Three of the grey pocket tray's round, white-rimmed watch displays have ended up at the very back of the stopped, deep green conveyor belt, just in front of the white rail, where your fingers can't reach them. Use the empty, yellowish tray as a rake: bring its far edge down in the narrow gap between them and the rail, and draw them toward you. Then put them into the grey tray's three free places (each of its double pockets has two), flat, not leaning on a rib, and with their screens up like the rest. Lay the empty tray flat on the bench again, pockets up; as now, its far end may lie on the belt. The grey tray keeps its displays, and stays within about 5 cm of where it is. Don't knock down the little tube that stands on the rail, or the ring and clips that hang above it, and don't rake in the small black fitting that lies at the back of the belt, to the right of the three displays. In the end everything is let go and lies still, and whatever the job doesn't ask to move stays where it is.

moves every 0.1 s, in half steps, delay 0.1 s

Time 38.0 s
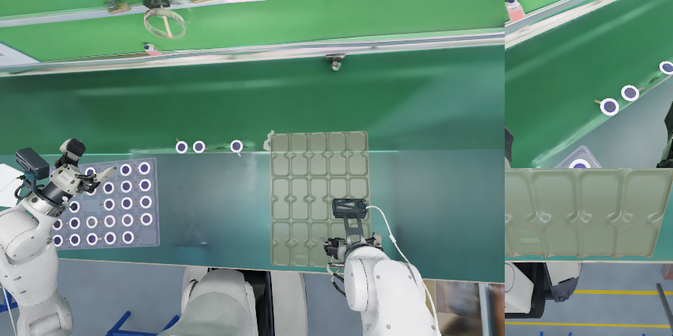C580 R531677216499600507600501502124e535562152 L383647272554531578583496444116e333663154

L566536506480492510495
L568538507480492510493
L568538507480494510495
L567536509480494510492
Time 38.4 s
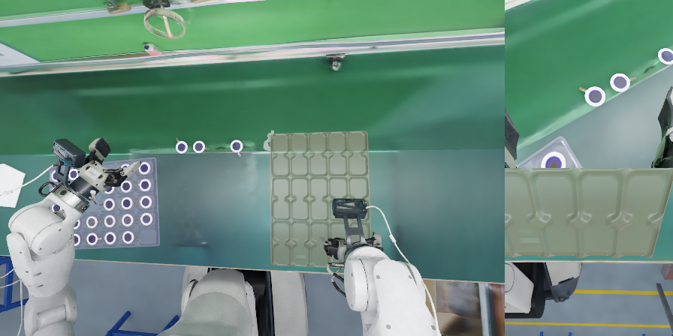C580 R531677216499600507600501502124e535562152 L394655274546546576587494451108e336663163

L565536508480494510495
L565538508480492510492
L564538510480492510495
L567538509480494510492
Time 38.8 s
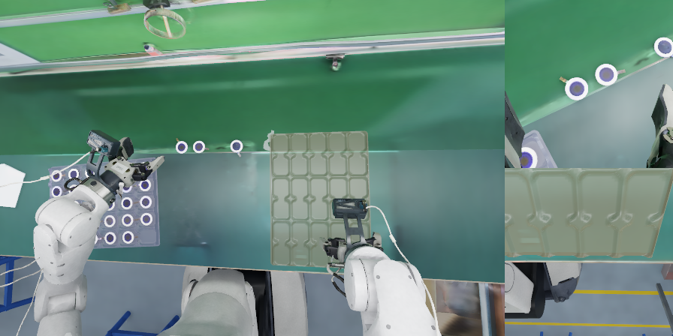C580 R531677216499600507600501502124e535562152 L406663276537560571591493458099e343663174

L562538509480492510495
L562540509478492509492e538470560
L562540509477492511495e537462562
L558538510478492514492
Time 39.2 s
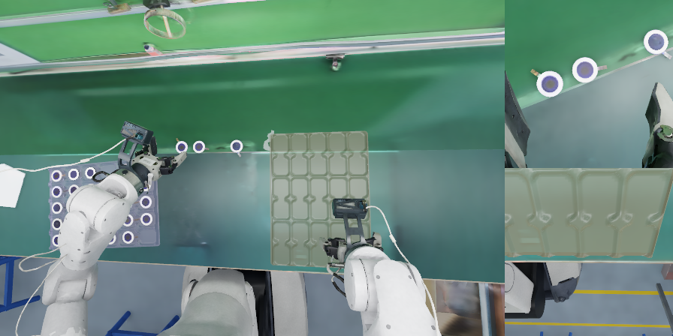C580 R531677216499600507600501502124e535562152 L418672278529573562594493465090e353660185

L562538509479492512495
L561540509480490510492
L560540511480490510495e556454552
L560540511479492512492e557446550
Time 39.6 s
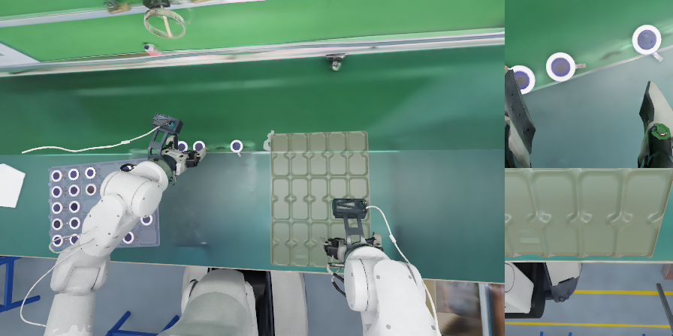C580 R531677216499600507600501502124e535562152 L430680279519584551596495473081e365654196

L552536514480492514495
L556540509479492512492
L554542509482490509495
L532526505490494505500e543466517
